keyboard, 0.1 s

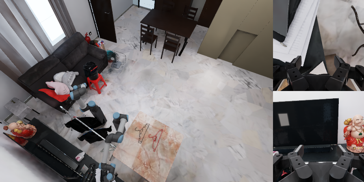R -1186 2132 1088, -48 6 -88, -88 5 48, 72. L -318 2372 -37, 11 99 -6, 66 -3 75, 72. Camera 3115, 0 85 52, 100 0 0

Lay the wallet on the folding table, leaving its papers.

L> a24 f5 i1 e3 j1
